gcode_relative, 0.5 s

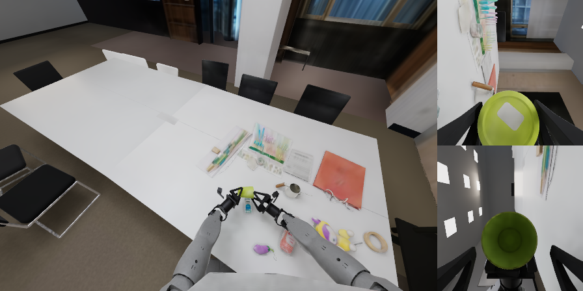R 463 -140 152, 65 76 -1, -1 0 -100, 89. L 492 -63 155, 70 -71 1, 1 1 100, 59. Base. Camera 156 59 1007, 63 1 -78, 1 -100 -1

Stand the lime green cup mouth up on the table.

T1 G91 G1 X13.5 Y12.7 Z1.3 A0.2 B-0.2 C-0.2 S90.0
T2 G91 G1 X0.0 Y0.0 Z0.0 A0.0 B0.0 C0.0 S18.0
